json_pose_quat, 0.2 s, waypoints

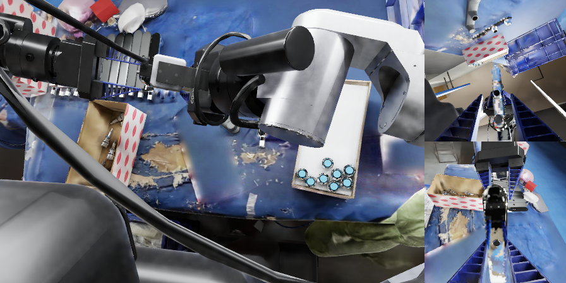R 348 -1 248, 26 78 -56, 96 -16 23, 29. L 380 107 233, -7 -89 -45, 90 -25 35, 47. Camera 143 -204 707, 21 30 -93, 6 -96 -29
{"right": {"position": [0.348, -0.001, 0.248], "rotation": [0.219, -0.639, -0.611, -0.413], "gripper": 0.029}, "left": {"position": [0.380, 0.107, 0.233], "rotation": [0.425, 0.728, 0.443, -0.305], "gripper": 0.047}}

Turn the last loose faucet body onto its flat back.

{"right": {"position": [0.362, -0.002, 0.265], "rotation": [0.237, -0.621, -0.595, -0.451], "gripper": 0.000}, "left": {"gripper": 0.048}}
